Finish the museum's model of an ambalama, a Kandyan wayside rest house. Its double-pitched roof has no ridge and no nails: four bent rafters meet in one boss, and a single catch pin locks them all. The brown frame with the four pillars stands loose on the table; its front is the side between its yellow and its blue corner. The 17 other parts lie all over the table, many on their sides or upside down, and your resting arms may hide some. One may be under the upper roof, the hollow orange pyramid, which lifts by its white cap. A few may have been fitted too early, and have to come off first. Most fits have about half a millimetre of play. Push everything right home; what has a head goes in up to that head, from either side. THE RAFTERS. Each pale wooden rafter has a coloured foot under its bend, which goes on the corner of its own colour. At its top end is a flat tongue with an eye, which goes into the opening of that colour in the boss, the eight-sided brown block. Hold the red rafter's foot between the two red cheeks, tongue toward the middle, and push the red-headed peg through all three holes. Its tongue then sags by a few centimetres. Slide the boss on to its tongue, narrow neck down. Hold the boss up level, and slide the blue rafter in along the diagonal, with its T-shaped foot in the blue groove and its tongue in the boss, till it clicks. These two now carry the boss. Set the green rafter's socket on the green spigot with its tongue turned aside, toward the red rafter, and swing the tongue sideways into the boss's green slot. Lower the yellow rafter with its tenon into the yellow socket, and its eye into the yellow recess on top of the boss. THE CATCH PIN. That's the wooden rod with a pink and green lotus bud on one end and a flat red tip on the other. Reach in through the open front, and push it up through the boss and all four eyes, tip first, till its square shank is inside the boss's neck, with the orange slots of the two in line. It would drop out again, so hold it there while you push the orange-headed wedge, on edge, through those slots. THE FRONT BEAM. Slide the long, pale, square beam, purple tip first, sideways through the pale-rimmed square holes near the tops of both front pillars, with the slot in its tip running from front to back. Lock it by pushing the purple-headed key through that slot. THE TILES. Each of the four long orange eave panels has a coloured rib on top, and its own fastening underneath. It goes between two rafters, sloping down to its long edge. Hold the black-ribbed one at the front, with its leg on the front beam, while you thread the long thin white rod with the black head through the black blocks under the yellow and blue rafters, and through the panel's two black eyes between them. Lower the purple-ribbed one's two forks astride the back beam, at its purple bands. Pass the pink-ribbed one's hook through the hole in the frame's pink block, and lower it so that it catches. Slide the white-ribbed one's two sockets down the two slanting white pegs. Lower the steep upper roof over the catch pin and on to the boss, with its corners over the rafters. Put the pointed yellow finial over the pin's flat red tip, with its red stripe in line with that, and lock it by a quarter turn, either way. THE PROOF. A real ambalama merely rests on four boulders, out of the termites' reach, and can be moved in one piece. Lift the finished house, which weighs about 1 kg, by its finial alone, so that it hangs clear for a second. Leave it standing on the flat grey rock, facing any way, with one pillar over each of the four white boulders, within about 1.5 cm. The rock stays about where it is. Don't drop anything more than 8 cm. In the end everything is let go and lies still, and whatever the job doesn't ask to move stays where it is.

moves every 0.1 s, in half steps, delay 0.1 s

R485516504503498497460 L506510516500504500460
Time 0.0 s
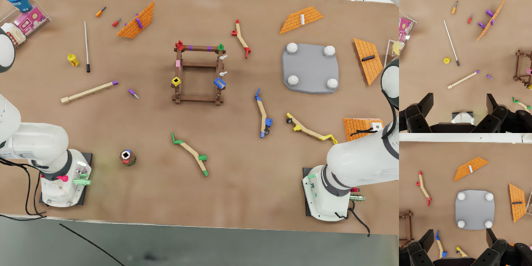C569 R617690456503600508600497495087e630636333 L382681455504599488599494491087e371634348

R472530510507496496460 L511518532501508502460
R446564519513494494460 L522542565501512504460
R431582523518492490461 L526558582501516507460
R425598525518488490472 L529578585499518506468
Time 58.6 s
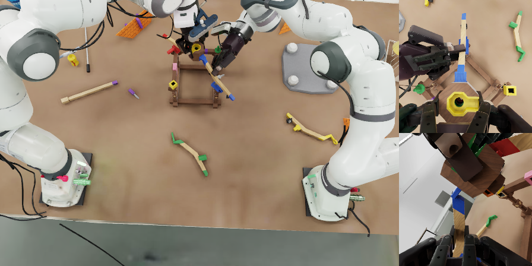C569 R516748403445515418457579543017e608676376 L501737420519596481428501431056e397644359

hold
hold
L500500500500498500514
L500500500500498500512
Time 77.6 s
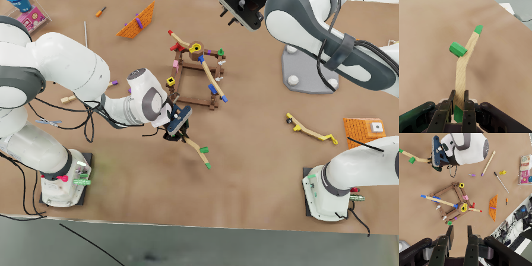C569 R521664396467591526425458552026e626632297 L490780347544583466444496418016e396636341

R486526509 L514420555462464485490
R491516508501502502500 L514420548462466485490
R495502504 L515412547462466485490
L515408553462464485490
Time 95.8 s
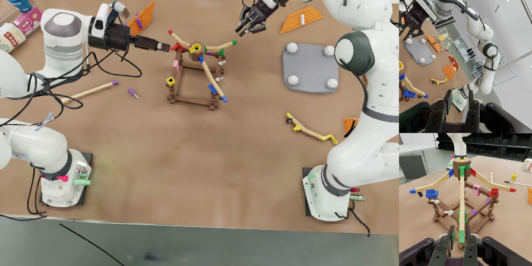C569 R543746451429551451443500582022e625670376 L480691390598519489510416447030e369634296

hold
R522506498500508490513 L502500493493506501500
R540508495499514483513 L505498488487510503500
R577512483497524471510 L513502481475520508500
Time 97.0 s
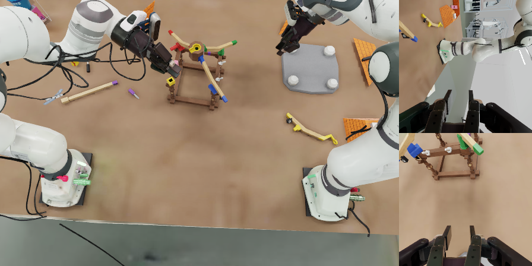C569 R588758435456588480507526596035e628640344 L487706375578523442524403494030e377630327

R575534412494536455500 L516570482480518519500
R562538405496536457500 L510550487486512514500
R554538402497534458500 L509536492490508510500
R541542399497532461500 L504514499497504505500
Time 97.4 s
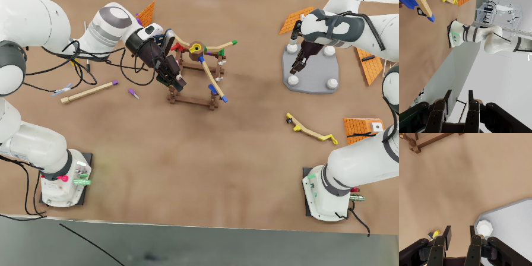C569 R603765416481597484541523588035e629634328 L489719371568523431536407504030e382633342

R531542399495532463500 L504504499
R517546398496530464500
R511546397498528466500
R501542406499524470500
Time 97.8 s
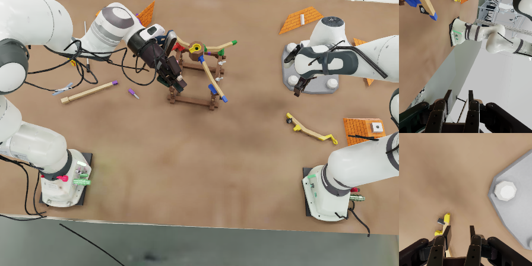C569 R609775395503598482565512575035e628632318 L490720371567523430537407505030e383634344

R498538419498520476500
R496526444499514483500
R497520461500508490500
R499508486501504494500
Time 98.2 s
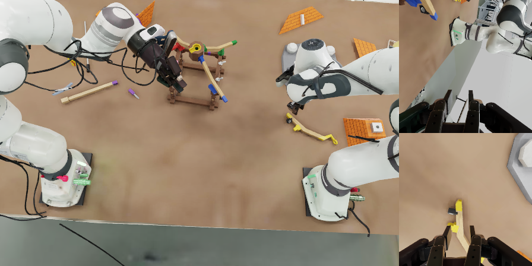C569 R608781379516596479576502565035e627632315 L489720371567523430537407505030e383634344

R501504494
hold
hold
hold
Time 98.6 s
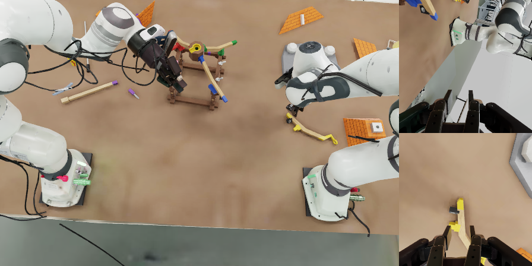C569 R608782378518596479576500565035e626632315 L490720371567524430537407505030e383634344

R505530493500500503500
R510558487
R513562487
R511552491498500501500
R509544492
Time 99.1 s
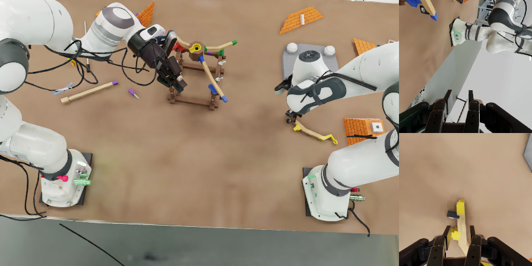C569 R610791376516596478576502565035e625633323 L490720371567524430537407505030e383634344

R506540492
R505530496
R503508500503500500465
R503500500500500500465
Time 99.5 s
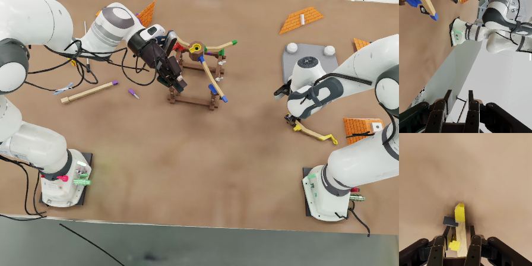C569 R611799374516596478576502565033e624635331 L490720371567524430537407505030e383634344

R503500500500500500468
R503498500500498500478
R503500500500500500484
R503500500500500500484
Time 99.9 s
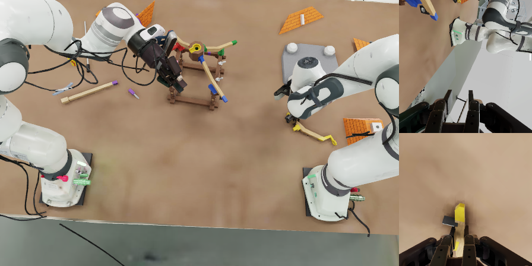C569 R611799374516596478576502565016e624636331 L490720371567524430537407505030e383634344

R502500499500500500484
R500500500
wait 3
R500490500
R500480500
R502458499
R500446497
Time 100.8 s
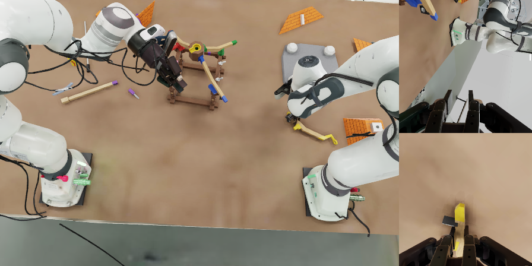C569 R611798375516596478576502565016e625635330 L490720371567524430537407505030e383634344

R501436494
R499434496
R499460496
R499488496
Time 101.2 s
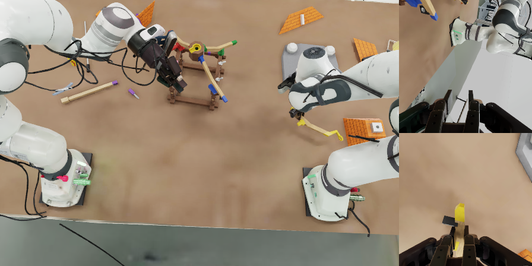C569 R611786375516596478576502565016e626632315 L490720371567524430537407505030e383634344

R499508496
hold
hold
hold
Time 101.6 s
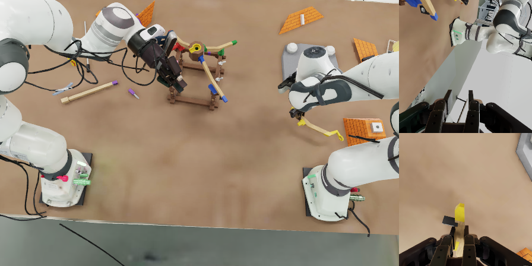C569 R611784374516596478576502565016e627632313 L490720371567524430537407505030e383634344

hold
hold
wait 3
R489486493501490502490 L506504495
R479472487504482502490 L510506490
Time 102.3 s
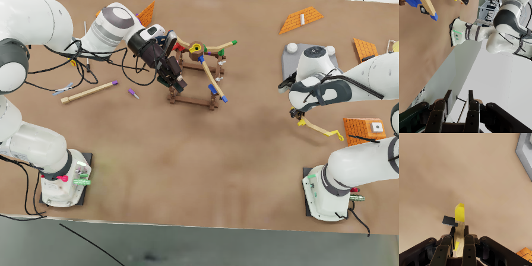C569 R611784374516596478575502566016e627632311 L490720371567524429537407504030e383634344

R450444471508466504490 L520508481
R433430462509452508490 L524508475498498501500
R419424461509450508490 L520506481
R418428466509450508490 L513504487
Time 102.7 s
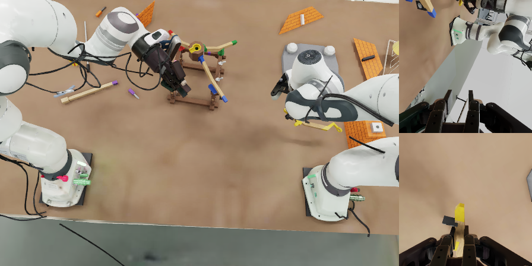C569 R602774370517598487557501582016e630632295 L493722367567524429538408505030e384634344

R409436471508450506490 L505500496
R403436471509450508490
R401438470508450506490
R399440472508450506490
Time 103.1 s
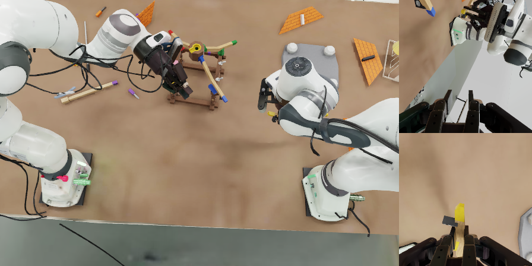C569 R582759363514599501521496598016e640636281 L494722366567524429538408505030e384634343

R396444471508452506490
R393446474509452508490
R392452472509452505490
R390454474509452505490
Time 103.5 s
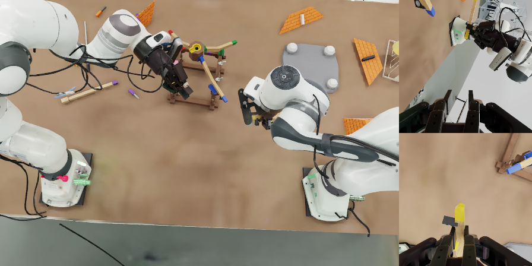C569 R558745356505599513479488597016e645637281 L495722366567524430538408505030e384634343

R389456475509450505490
R389456475509450508490
R388460473509452508490
R386462472509450505490
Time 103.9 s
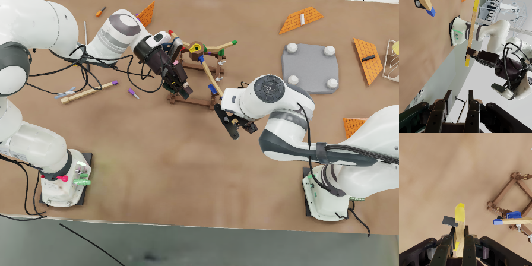C569 R534735350493598520445480581016e642635286 L495722366567524430538408505030e384634343

R386464475509450505490
R387464476509450508490
R404474483508456506490
R418482485507462505490
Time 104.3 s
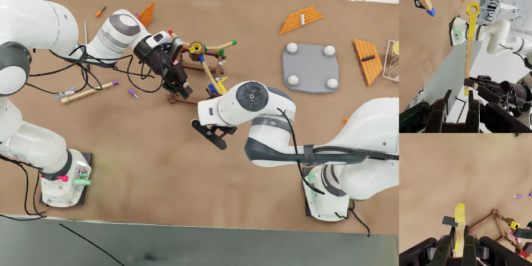C569 R513728344482596521422472557016e635633293 L495722366567524430538408505030e384634343

R441488491505474503490
R458490496503482503490
R482496500503492500490
R490500498
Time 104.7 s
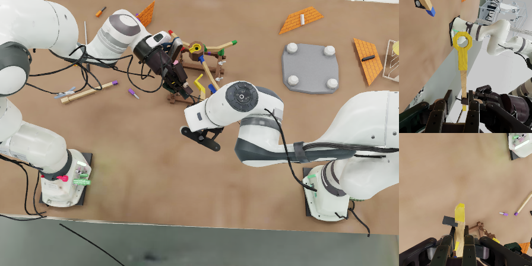C569 R500725342474594520413468537016e630632298 L495722366567524430538408505030e384634343

hold
hold
hold
hold
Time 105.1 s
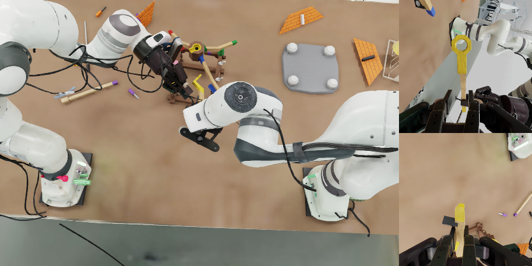C569 R500725342474594520413468537016e629632298 L495722366567524430538408505030e384634343

L513502487501500502500
L524504475
L532506466501502502500
L528506472
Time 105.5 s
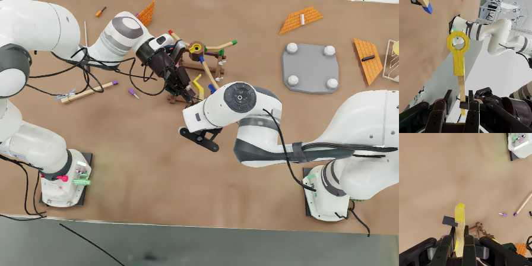C569 R500725342474594521413468537016e629632298 L497723363567524430538408505030e385634343

L515504487
L515506490
L515508487
L517508483
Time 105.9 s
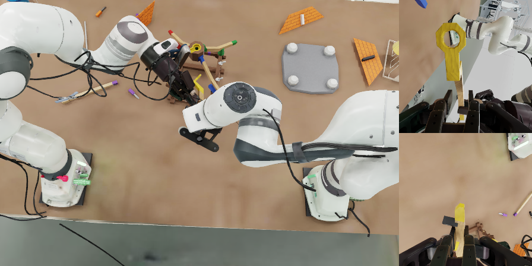C569 R500725342474594521413468537016e629632298 L501723359566525429539408504030e386634342

L514506489
L511504494
L511506491
L512506490
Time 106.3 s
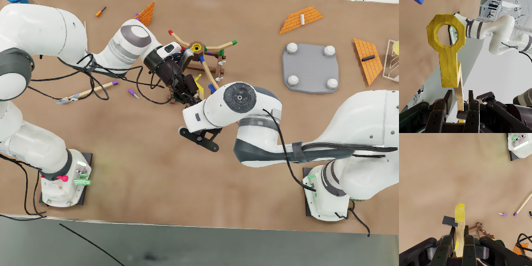C569 R500725342474594521413468537016e629632298 L503724356566525429539408504030e387634342

L511506491
L509504492
L507504496501500502469
L504502499501500502469
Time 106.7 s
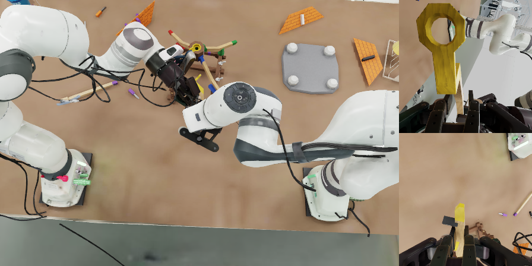C569 R500725342474594521413468537016e629632298 L505725354566525429539408504029e387634342

L503500500500500500472
L500500500500502500482
L503498500500502500488
L503498500500502500488
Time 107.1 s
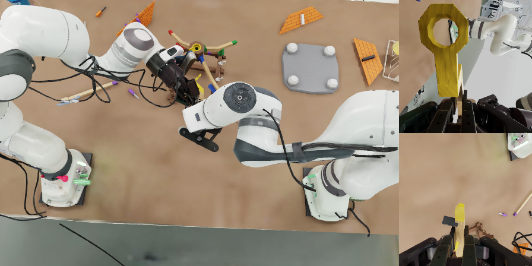C569 R500725342474594521413468537016e629632298 L505725354566526429539408504012e387634342

L503498500500500500488
hold
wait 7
R500500500500500500514
R500500500500500500514
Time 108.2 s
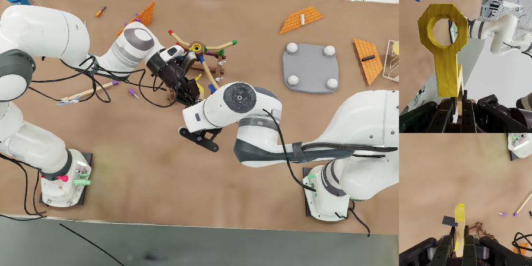C569 R500725342474594521413468537016e629632298 L505725354566526429540408503012e388634342

R500500500500500500514
R500500500500500500506
L493504501
L494504499
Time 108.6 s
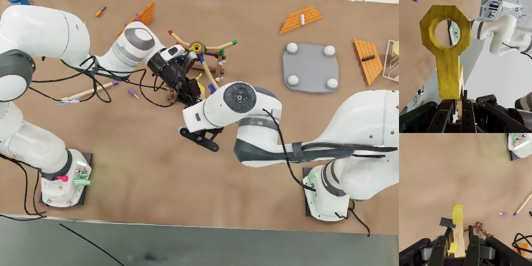C569 R500725342474594521413468537030e629632298 L506725354566525430539408504012e388634342

L496504498
L497502500
L497502500
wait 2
R506480495
R512460490
R521436485
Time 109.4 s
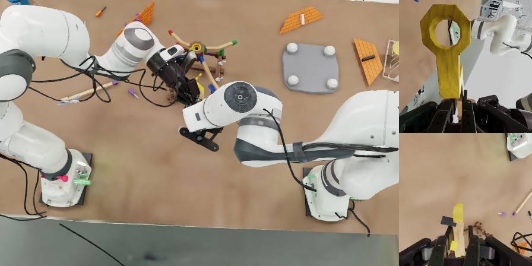C569 R500723342474594521413468537029e630632298 L506725354566526429539408504012e387634342

R526428484
R521440488
R518452490
R509480495
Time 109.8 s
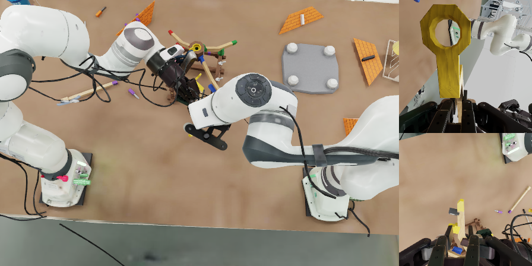C569 R504709338474594521413468537029e637633293 L506725354566526429539408503012e387634342

R506494501
R503504500
hold
hold
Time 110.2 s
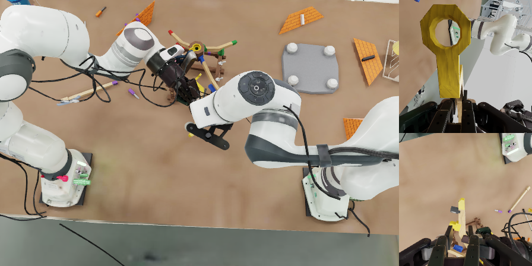C569 R505707338474594521413468537029e638633292 L505725354566526429539408503012e387634342

hold
L510496515505504503490
L521490532511506507490
L544478570522510518490
L555476589530514524490
L550476601537518529490
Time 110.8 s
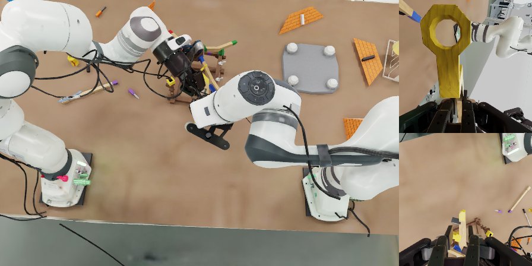C569 R505707338474594521413468537029e638633292 L509723361561536430544411493012e389635344

L536486600537518529490
L513498595541518531490
L500500588541520531490
L477514579541520531490
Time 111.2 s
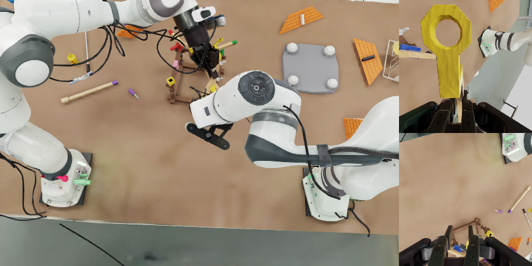C569 R505707338474594521413468537029e638633293 L516720384539570440560432458012e396641354

L464522576541518531490
L441534564541518531490
L431538554541518531490
L412550544538516528490
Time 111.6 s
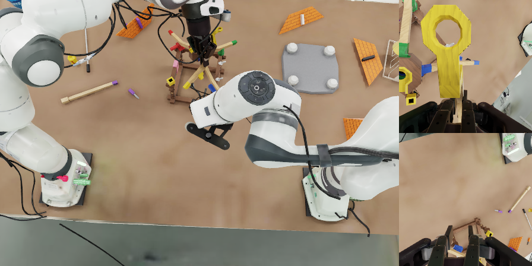C569 R505707338474594521413468537029e638633292 L506725399513592462564463432012e400644356

L404554538537516526490
L411558524532512520490
L425560515526510515490
L449558508515506509490
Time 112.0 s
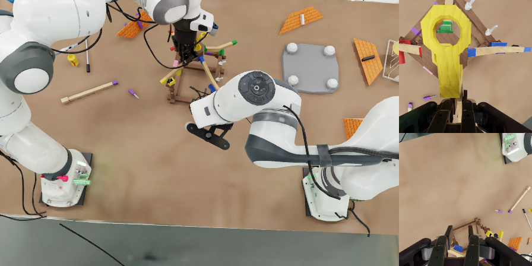C569 R505707338474594521413468537029e638633292 L489735406494598483560490421012e397640350

L467550507509504505490
L488534505
L494524502
L501508502
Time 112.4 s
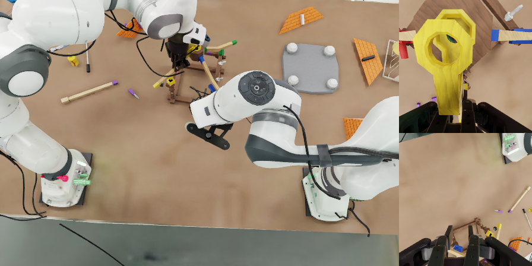C569 R505707338474594521413468537029e638633292 L481746407489599492557500418012e395638347

L501504502
L504502502
hold
hold
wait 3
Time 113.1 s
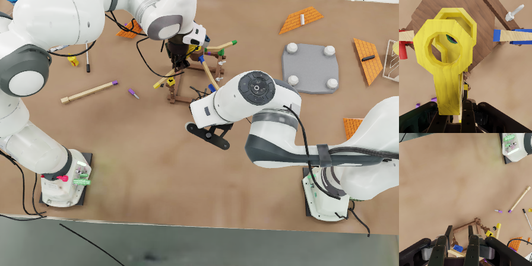C569 R505707338474594521413468537029e638633292 L481746407489599492558500418012e396638348

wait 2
R494500515508502501500 L499498498497500505490
R489500530517504499500 L499498498493498511490
R476504556534508498500 L502496499490498513490
R464508573544510497500 L503496500489498512490
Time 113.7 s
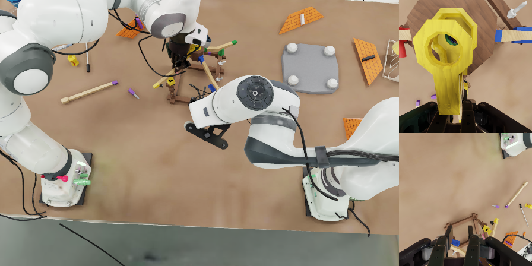C569 R504707343475592530413465535029e636633292 L481746407484598489558500419012e397640350

R461518579546512499500 L499496498495500507490
R466526572541512500500
R470530564540510501500
R469536559538508499500
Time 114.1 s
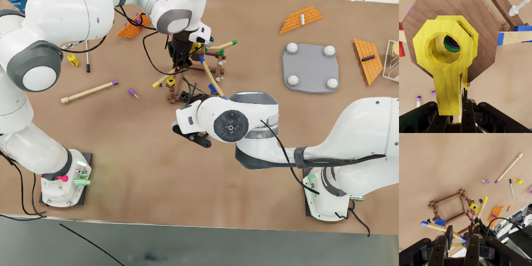C569 R498712358480579558415456529029e626633296 L481746407480597485558500419012e400642352

R470542558536508499500
R469546557534510500500
R470550555533508502500
R471554553533508502500
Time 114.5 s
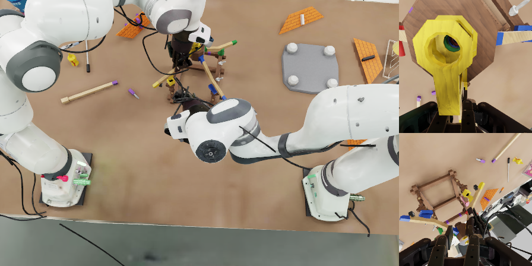C569 R493721369485561578416451522029e613634308 L481746407480597486558500419012e400642352

R473554548530506501500
R472552541527506501500
R479536531520504502500
R483524524514504501500
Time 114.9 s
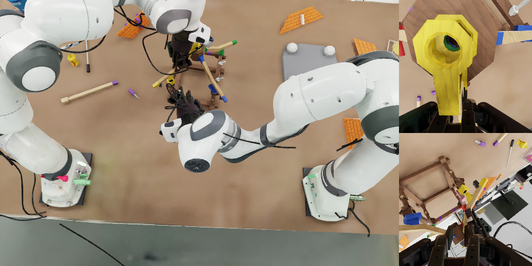C569 R489734379489545589416447516029e600640324 L481746407480597486558500419012e400642352

R492506512507502502500
R495500504
R496496501
R496496501
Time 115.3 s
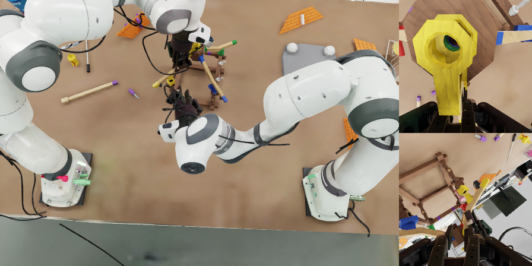C569 R488736381490541591417447515029e596643328 L481746407480597486558500419012e400642352

R496496501
R496496501
R497496503
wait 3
L503500500
L503502500497498500490
L503508500
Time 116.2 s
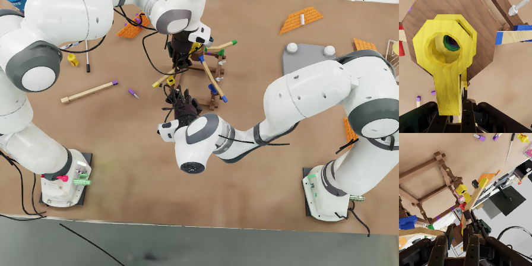C569 R488735381490541591417446515029e596643328 L481746407481597485558499419012e400642352

L501514502
L503512500
L503512500
L501514502
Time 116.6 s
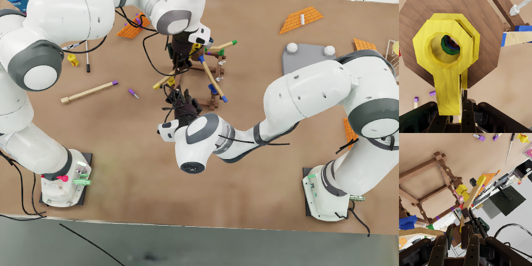C569 R488735381489541591417446515029e596643328 L481748406481597484559498419012e400642353

L501514502
L500516500
L500518500
L500522500
